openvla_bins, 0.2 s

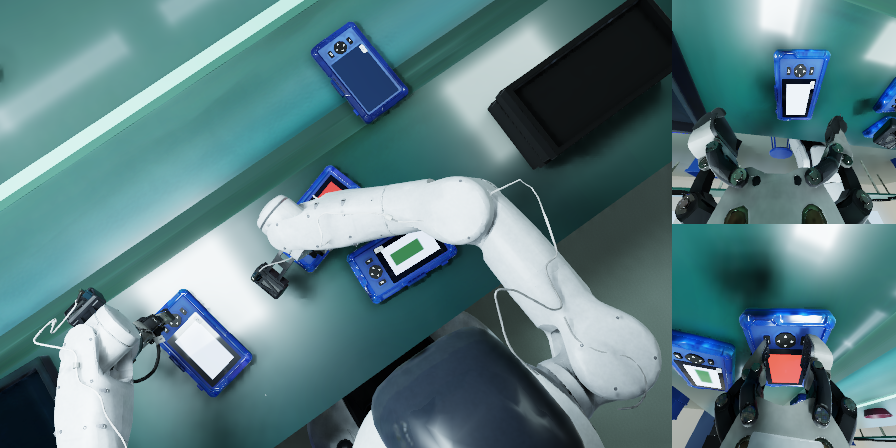R -75 37 1414, 1 15 99, -78 -62 10, 45. L -356 219 1264, 0 15 99, 68 -72 11, 120. Camera 1445, 0 -14 -99

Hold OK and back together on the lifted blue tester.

129 127 120 129 128 129 98 128 128 128 128 128 128 254
